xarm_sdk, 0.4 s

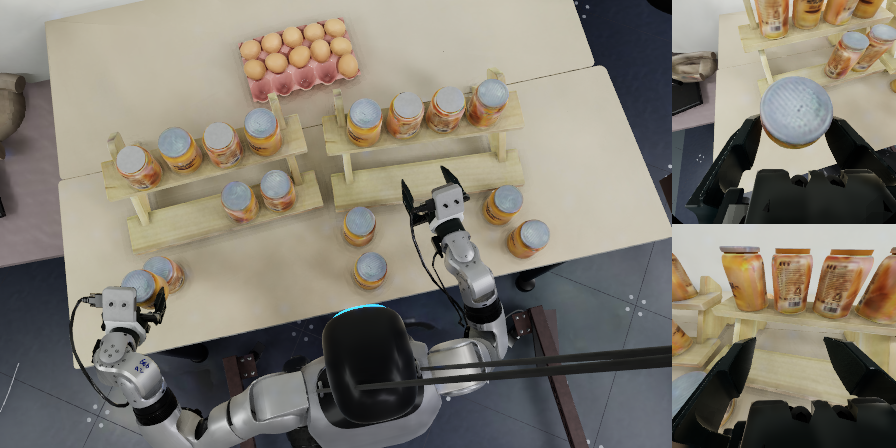R 345 -177 150, 96 18 -20, 18 -98 -1, 74. L 220 354 170, 78 -17 -60, -22 -98 -1, 64. Camera 12 48 1270, 24 -4 -97, -17 -99 0
right.set_servo_cartesian([344.7, -176.8, 150.1, -178.4, -78.6, 9.0])
right.set_gripper_position(774)
left.set_servo_cartesian([220.4, 354.2, 169.7, -179.4, -53.1, -13.1])
left.set_gripper_position(662)

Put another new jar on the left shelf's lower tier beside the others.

right.set_servo_cartesian([344.7, -176.8, 150.2, -178.1, -78.6, 8.8])
right.set_gripper_position(771)
left.set_servo_cartesian([264.4, 322.4, 165.0, -180.1, -52.1, -18.9])
left.set_gripper_position(231)
